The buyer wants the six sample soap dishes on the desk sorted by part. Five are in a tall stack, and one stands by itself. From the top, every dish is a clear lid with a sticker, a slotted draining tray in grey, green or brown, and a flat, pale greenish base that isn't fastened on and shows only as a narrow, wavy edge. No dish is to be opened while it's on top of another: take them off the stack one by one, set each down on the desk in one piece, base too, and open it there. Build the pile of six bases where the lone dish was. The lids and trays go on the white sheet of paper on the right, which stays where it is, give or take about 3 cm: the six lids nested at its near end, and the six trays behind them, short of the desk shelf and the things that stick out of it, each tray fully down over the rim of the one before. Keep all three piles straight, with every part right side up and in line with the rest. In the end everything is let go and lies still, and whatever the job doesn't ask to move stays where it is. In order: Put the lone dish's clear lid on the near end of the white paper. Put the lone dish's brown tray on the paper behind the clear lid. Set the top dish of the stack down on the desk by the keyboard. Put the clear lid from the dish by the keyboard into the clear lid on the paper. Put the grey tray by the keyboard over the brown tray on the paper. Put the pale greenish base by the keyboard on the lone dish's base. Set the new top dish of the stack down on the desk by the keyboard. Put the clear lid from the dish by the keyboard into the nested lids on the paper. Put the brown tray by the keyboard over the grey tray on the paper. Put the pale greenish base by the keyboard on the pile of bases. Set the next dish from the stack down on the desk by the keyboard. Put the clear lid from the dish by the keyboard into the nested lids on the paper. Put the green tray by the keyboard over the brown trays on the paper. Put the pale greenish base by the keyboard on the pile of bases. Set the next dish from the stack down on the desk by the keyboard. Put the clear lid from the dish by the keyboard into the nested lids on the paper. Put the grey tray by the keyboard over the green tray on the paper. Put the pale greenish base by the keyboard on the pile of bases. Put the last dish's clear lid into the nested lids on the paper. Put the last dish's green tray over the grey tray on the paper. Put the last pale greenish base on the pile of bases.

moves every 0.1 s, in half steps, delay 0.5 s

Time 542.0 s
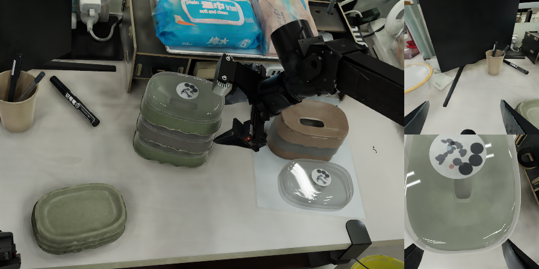C550 R540667396442581509515499599087 L445655332470513594595503530088

R488500498
R496500497
R500500498498500500487
R500500498500500500487
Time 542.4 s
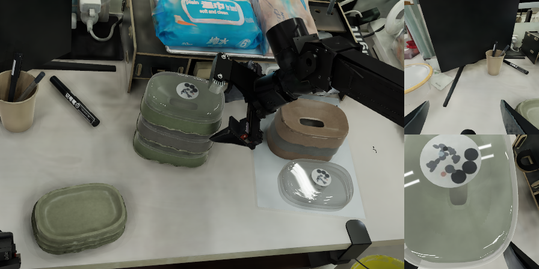C550 R538668397442581508513499599087 L445655332470513594595503530088

R500500498500500500492
R500500498500500500493
R500500498500500500493
R500494498
